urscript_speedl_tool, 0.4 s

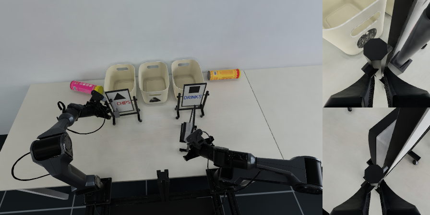R 121 802 308, -37 77 52, 81 0 58, 13. L -318 804 516, 37 78 51, 81 0 -59, 13. Camera 941, -2 84 55, 100 3 0

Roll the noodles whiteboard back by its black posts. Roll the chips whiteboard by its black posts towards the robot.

speedl(in_tool([0.023, -0.039, 0.019, 0.34, 0.01, -0.42]), a=5) # right
rq_move(255) # right
speedl(in_tool([0.000, 0.000, 0.000, 0.00, 0.00, 0.00]), a=5) # left
rq_move(255) # left
